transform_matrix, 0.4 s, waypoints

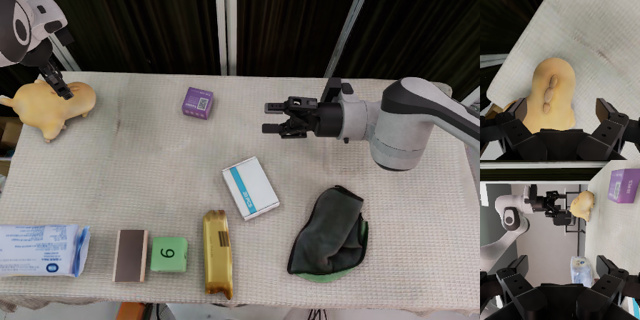R 570 -33 161, -7 100 -1, 0 -1 -100, 85. L 632 448 137, 0 -1 -100, -76 -65 0, 85. Camera 204 0 843, 36 2 -93, 9 -100 1
right matrix: 0.997 -0.004 -0.073 0.570 0.073 -0.012 0.997 -0.033 -0.005 -1.000 -0.012 0.161; gripper: 0.085
left matrix: 0.655 -0.756 0.001 0.632 -0.756 -0.655 -0.009 0.448 0.007 0.005 -1.000 0.137; gripper: 0.085

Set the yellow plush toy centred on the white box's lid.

right matrix: 0.997 -0.005 -0.076 0.572 0.076 -0.027 0.997 -0.032 -0.007 -1.000 -0.026 0.165
left matrix: 0.585 -0.811 0.000 0.636 -0.811 -0.585 -0.002 0.452 0.002 0.001 -1.000 0.131
